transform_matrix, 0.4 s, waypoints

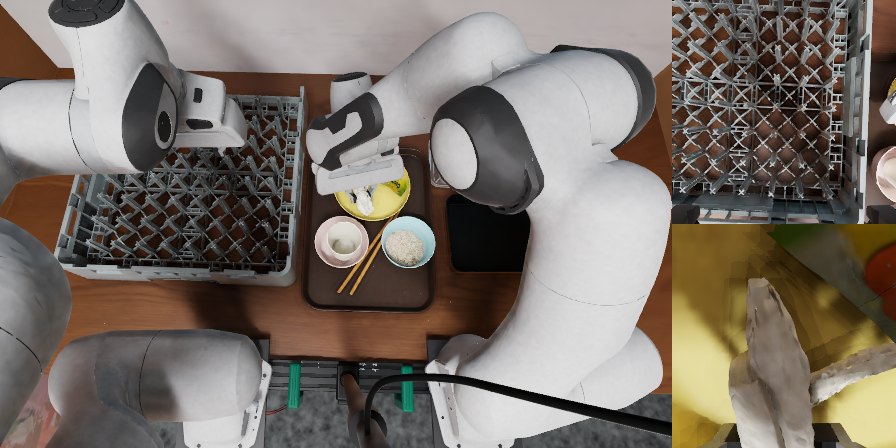R 385 -33 32, -53 -12 -84, 22 -98 0, 24. L 337 261 338, 1 0 -100, 1 -100 0, 78. Camera 15 27 911, 32 0 -95, 0 -100 0
right matrix: 0.819 0.222 -0.530 0.385 0.184 -0.975 -0.124 -0.033 -0.544 0.004 -0.839 0.032; gripper: 0.024
left matrix: 1.000 0.011 0.015 0.337 0.011 -1.000 0.000 0.261 0.015 0.001 -1.000 0.338; gripper: 0.078

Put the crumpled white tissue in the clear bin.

right matrix: 0.815 0.221 -0.535 0.384 0.185 -0.975 -0.121 -0.032 -0.548 0.000 -0.836 0.069; gripper: 0.000
